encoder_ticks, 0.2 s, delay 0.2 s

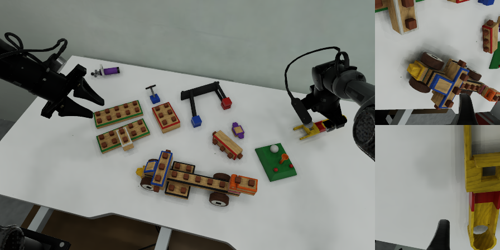R joints 5 145 -112 -25 56 -98, 516 -336 82, 15 -34 -93, 92 39 0, 73. L joints 22 95 -56 -45 64 11, 312 263 226, 19 -62 -76, 47 -63 62, 37. Camera 21 -22 643, 56 12 -82, 21 -98 0
2104,3696,775,1768,2686,938,73,2297,3131,1412,1532,2782,2176,37

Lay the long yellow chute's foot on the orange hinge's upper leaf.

2093,3732,757,1749,2648,905,74,2297,3131,1412,1532,2782,2176,37
